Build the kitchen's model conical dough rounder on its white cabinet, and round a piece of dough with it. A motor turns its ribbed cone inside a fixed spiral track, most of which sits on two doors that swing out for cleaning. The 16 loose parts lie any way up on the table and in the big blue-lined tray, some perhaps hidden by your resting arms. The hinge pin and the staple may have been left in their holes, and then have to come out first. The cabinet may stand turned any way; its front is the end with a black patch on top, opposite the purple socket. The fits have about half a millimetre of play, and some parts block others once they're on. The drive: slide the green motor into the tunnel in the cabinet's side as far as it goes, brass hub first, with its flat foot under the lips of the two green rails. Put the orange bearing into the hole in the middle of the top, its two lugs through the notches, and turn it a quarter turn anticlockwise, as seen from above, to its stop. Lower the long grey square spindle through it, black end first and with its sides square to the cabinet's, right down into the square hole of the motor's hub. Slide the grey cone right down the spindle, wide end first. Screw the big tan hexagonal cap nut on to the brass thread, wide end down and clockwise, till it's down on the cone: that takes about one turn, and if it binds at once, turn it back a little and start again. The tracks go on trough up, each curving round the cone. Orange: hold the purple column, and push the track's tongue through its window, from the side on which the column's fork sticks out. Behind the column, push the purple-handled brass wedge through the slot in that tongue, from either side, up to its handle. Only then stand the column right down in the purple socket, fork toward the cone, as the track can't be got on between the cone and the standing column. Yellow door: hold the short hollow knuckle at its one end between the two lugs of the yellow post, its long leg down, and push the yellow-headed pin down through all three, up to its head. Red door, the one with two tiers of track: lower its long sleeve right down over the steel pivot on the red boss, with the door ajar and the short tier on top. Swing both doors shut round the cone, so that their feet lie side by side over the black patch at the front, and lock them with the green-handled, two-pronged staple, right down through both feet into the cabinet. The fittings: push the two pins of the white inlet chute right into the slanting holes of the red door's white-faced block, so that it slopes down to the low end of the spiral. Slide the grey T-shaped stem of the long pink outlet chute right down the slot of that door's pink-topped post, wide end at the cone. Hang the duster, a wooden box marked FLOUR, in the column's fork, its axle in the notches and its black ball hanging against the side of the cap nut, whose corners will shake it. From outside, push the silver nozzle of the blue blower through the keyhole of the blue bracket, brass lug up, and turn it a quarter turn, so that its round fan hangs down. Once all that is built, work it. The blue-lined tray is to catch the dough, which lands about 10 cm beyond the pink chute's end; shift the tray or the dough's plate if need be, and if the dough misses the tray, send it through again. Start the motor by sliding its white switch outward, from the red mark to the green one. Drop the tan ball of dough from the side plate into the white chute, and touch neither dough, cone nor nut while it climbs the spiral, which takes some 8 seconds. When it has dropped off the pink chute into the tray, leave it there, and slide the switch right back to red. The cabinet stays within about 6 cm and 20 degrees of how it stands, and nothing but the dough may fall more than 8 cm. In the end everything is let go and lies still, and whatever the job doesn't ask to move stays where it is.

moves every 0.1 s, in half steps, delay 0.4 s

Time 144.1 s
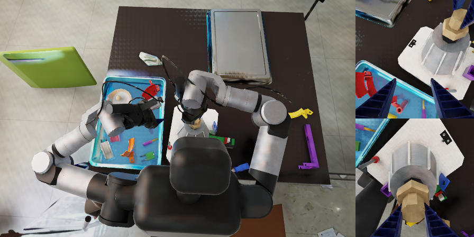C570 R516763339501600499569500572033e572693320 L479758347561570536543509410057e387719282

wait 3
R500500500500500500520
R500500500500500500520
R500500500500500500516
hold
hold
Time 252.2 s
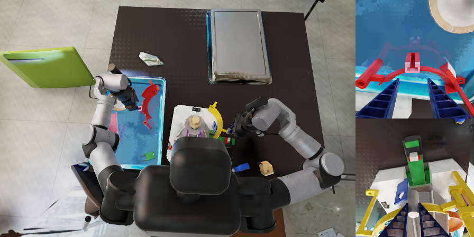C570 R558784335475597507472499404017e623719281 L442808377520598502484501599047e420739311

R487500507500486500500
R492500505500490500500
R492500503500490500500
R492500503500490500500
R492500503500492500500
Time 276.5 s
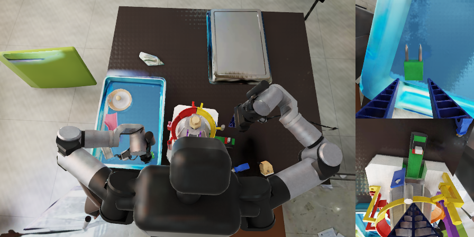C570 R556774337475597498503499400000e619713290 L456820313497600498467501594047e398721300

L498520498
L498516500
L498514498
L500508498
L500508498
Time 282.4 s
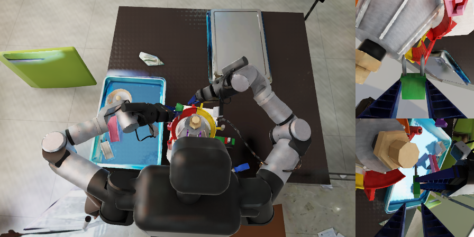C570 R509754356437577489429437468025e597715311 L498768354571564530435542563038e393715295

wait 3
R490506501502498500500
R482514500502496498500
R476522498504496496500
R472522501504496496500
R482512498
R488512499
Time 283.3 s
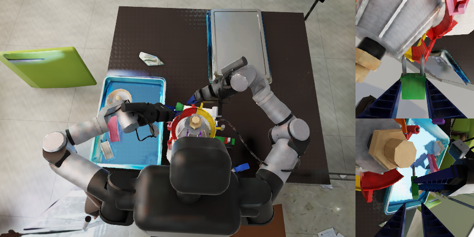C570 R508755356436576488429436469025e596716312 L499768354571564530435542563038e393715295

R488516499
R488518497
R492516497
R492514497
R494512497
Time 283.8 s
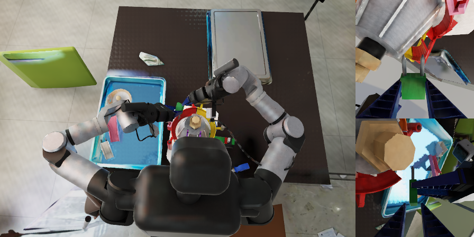C570 R503759356438577488429438467025e593717314 L499768354571564530435542563038e393715295

R494512497
R494512499
R494510497
R498506498502500500474
R500504498502500500474
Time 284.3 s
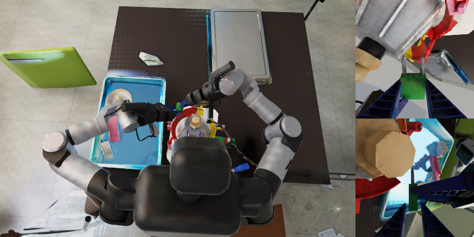C570 R500763356438577488429438467025e592719314 L499768354571564530435542563038e393715295

R500502500500500500487
R500500500500500500487
R500500500500500500487
hold
hold
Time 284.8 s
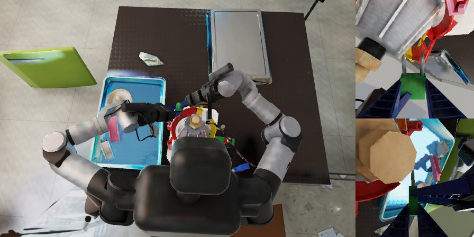C570 R499764356438577489429438466013e591720314 L499768354571564530435542563038e393715295

hold
hold
L500500500500500500520
L500500500500500500520
L500500500500500500516
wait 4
L491492495
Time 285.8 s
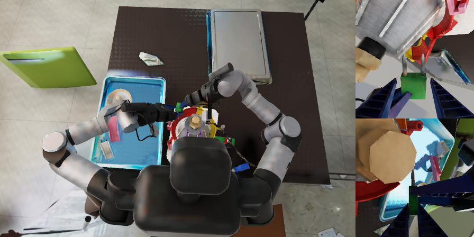C570 R499764356438577489429438466013e591720314 L499768354571564530435542563056e393715295

L481484492
L471476489
L464470484
R511488511506496499490 L469484493494496501500
R522474522512494501490 L476500502488494501500
R534460535519492504490 L487524528481490506500
R540456538522488504490 L499540548477486508500
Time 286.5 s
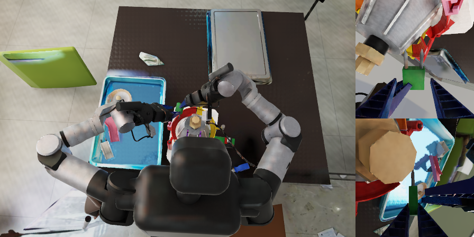C570 R499764356438577489429438466013e591720314 L495765353571564530435542563056e391711292

R546462539526486501490 L511540553475484511500
R548468539528484499490 L512540555473482515500
R552482537528480497490 L514536557475484515500
R552492533530478495490 L514536555476482517500
R553502525525476489490 L514536555476482519500
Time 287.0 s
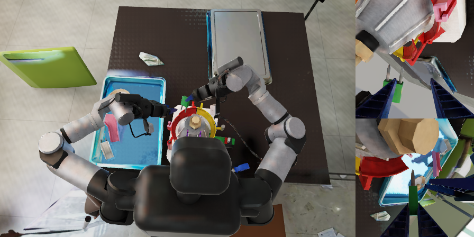C570 R507757362437578495434444451014e594716313 L491768358566571525428549549056e394712296

R552510519521474486490 L516536557478484518500
R550506517517472486490 L512538557480482516500
R550504513514470484490 L512540555482482516500e589514543
R547508525513468491490 L509540549484484516500
R546514534512466497490 L509536545485484514500
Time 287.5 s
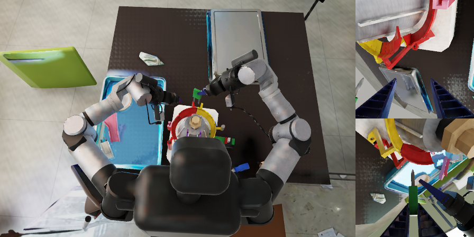C570 R521755370443582502445463425014e597714312 L496778371551585515415546526056e411716313

R532536535511476505490 L501526534491490511500
R515550533513484511490 L500518520495494507500
R502564522511488511490 L499516514496494504500
R493568513509492511490 L501516512496494504500
R484568506509494511490 L499518512495496507500
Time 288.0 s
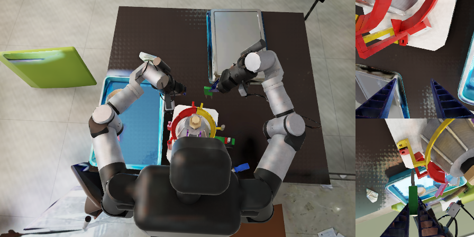C570 R533758376449586498469480407014e591712315 L499788383537592507407537507056e433719323

R480566500509494509490 L497518512497496506500
R475564494509494509490 L497510508
R475564493509494509490 L496504504
R485540493505496506490
R483530494502498504490
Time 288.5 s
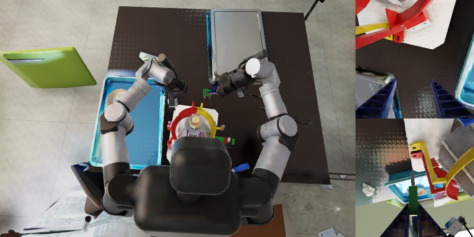C570 R532774381441581502480488403014e588720315 L500792387533594505406533502056e442719325

R481532496505498506490
R483536492503498506490
R487526495502498504490
R489520495502498504490
R494512497
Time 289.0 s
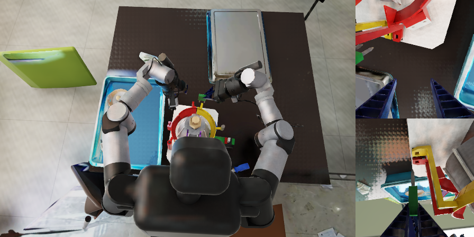C570 R528785380437578505484493402014e588728313 L500793387532595505405532500056e444720325

R494510497
R490510497502498502490
R492512497
R496508498
R496508498502500502490e499514494
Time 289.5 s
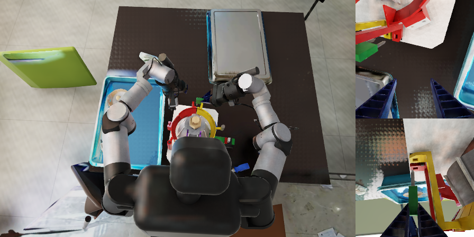C570 R525792378435576505485494401014e588733312 L500793388532595505405532501056e444720325

R496510496e499516492
R491510495
R494508497
R496504498
hold
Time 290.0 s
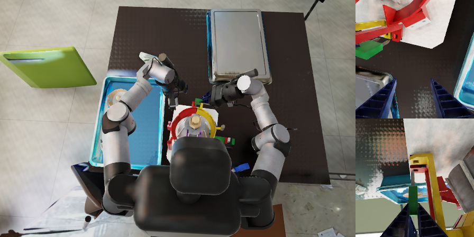C570 R524795378434575506486496401014e587735311 L500793388532595505405532501056e444720325

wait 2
R496504498
R496506496
R497508492
R497508490
R495510490
R495512490
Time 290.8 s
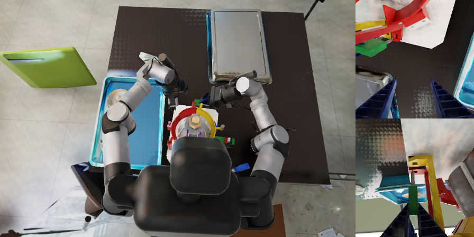C570 R523796378434575507486496401014e587736310 L500793388532595505405532501056e444720325

R495514490
R495514490
R495514490
R495514492
R493514493
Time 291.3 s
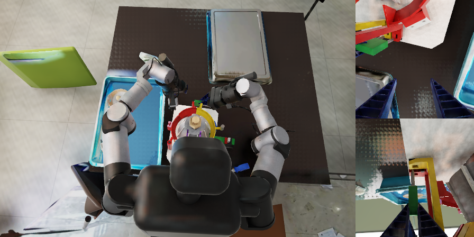C570 R523798378434575508485497401014e587737310 L500793388532595505405532501056e444720325

R495518492
R495516490
R500500500500500500490
hold
hold
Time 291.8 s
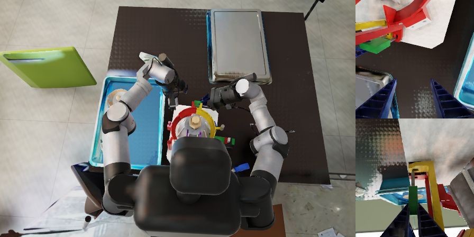C570 R523799378434574507485496401014e586738310 L500793388532595505405532501056e444720325

hold
R497502494498498498490
R497502490
R497508490
R497516490
R497518490
R495520490
R497522490
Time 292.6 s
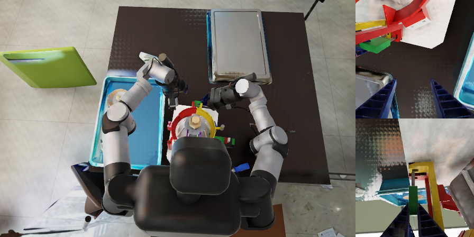C570 R523800377434575507485497401013e586738310 L500793388532595505405532501056e444720325

R497524490
R500500500500500500490
R500500500
hold
hold
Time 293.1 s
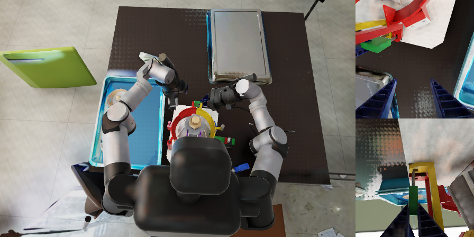C570 R523800378433574507486497401013e586738310 L500793388532595505405532501056e444720325

hold
R499502494
R497504488498498498490
R497508490
R497514490
R497516490
R497518490
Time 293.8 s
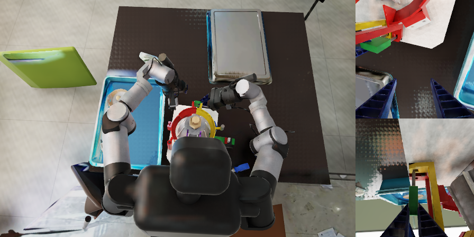C570 R523800378433574508485497401014e586738310 L500793388532595505405532501056e444720325

R497520490
R497522490
R497528490
R497532490
R497532490
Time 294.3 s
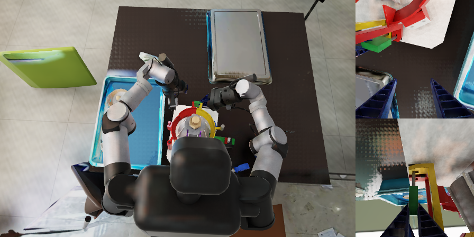C570 R523801377433574507485496401014e586738310 L500793388532595505405532501056e444720325

R500500500500500500490
R500500500
R500492498
R500494500
hold
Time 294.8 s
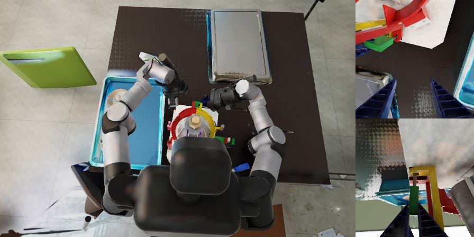C570 R523802378432573507486497401014e585739310 L500793388532595505405532501056e444720325

hold
hold
R498498496500498498490
R497498490498496496490
R497504492
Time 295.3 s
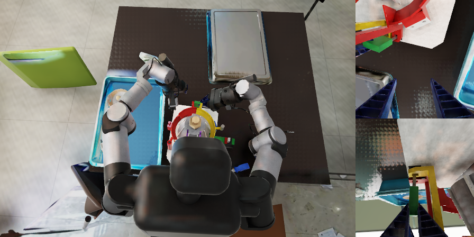C570 R523801377433574507486497401014e585739310 L500793388532595505405532501056e444720325

R497508492
R497512492
R497514494
R497520494
R497522494
R497524494
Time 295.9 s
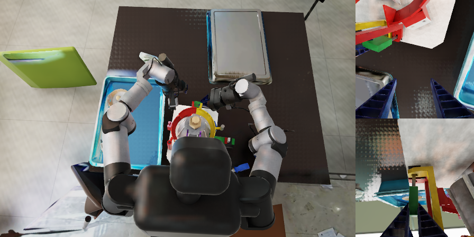C570 R523801377434575506486496401014e585738310 L500793388532595505405532501056e444720325

R495522494
R500500500500500500490
R500500500
hold
hold
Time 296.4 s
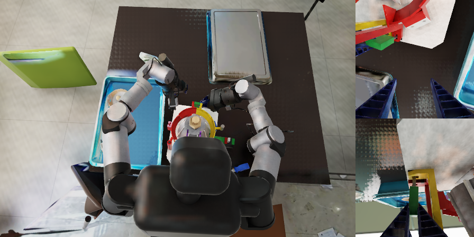C570 R523804377433574506487496401014e584739311 L500793388532595505405532501056e444720325

hold
R498504496
R497502492498500498490
R497510494
R497516494
R497520494
R497520494
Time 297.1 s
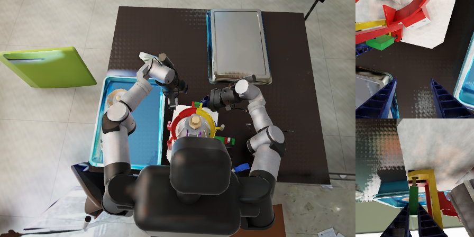C570 R523803377433574506486496401014e583739311 L500793388532595505405532501056e444720325

R497520494
R500500500500500500490
hold
hold
hold
